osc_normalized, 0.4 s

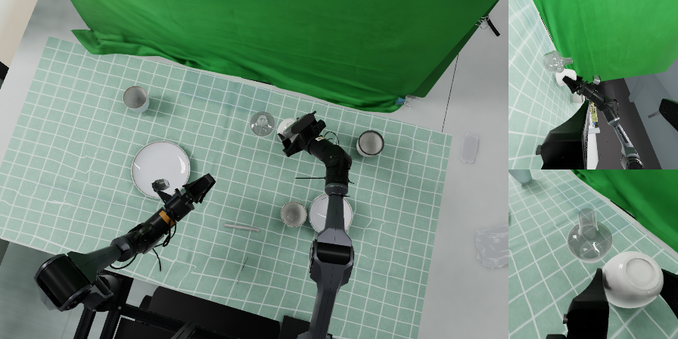R 586 -89 56, 41 62 -67, 83 -56 -1, 69. L 351 81 200, 84 -54 3, -8 -8 99, 99. Camera 209 -82 1299, 18 5 -98, 27 -96 0

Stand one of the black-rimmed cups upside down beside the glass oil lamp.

[-0.002, -0.004, -0.028, 0.000, 0.000, 0.000, 0.44, 0.000, 0.000, 0.000, 0.000, 0.000, 0.000, -1.00]
